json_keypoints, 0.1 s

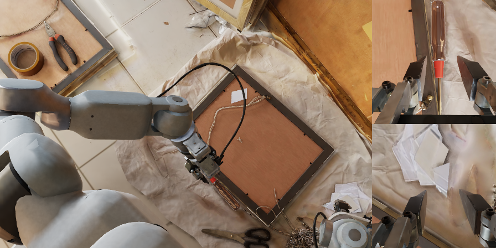R 418 -277 62, 31 -2 -95, -84 -47 -26, 40. L 243 42 71, -7 -58 -81, -99 11 0, 37. Camera 137 47 1329, 13 13 -98, 69 -72 0
{"right": {"points": [381.6, -274.6, 176.6, 443.5, -263.0, 70.2, 393.1, -291.4, 54.7]}, "left": {"points": [251.3, 110.8, 169.1, 215.4, 44.7, 71.4, 271.5, 38.6, 71.2]}}

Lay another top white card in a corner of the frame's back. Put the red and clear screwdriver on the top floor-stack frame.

{"right": {"points": [381.6, -274.4, 176.7, 443.3, -263.1, 70.2, 393.4, -291.2, 54.8]}, "left": {"points": [251.5, 88.9, 162.9, 214.9, 23.4, 65.1, 271.0, 17.0, 64.7]}}
